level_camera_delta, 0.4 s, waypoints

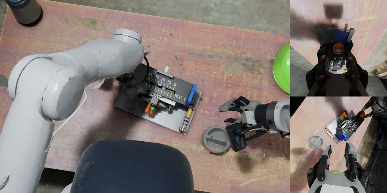R 236 1059 115, -68 73 10, -34 -43 84, 43. L -54 1161 264, 0 100 0, 22 0 97, 37. Camera 1303, 0 99 15, 100 0 0

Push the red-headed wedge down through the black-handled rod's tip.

R500500500500500500499 L501499499500500500512
